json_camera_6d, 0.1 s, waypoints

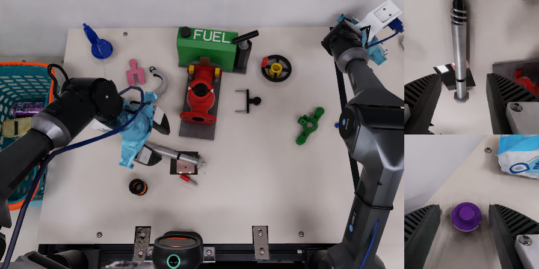R 476 -268 794, 68 -24 69, 54 80 -25, 54. L -99 21 663, 31 33 89, 27 -93 25, 51. Camera 709, -1 -28 -96
{"right": {"position": [0.476, -0.268, 0.794], "rotation": [0.492, -0.544, -0.679, 0.538, 0.804, -0.254], "gripper": 0.054}, "left": {"position": [-0.099, 0.021, 0.663], "rotation": [-0.911, -0.162, 0.381, 0.270, -0.929, 0.251], "gripper": 0.051}}

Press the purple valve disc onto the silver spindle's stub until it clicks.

{"right": {"position": [0.476, -0.268, 0.795], "rotation": [0.494, -0.545, -0.678, 0.540, 0.803, -0.252], "gripper": 0.053}, "left": {"position": [-0.099, 0.021, 0.663], "rotation": [-0.909, -0.170, 0.381, 0.281, -0.925, 0.257], "gripper": 0.053}}
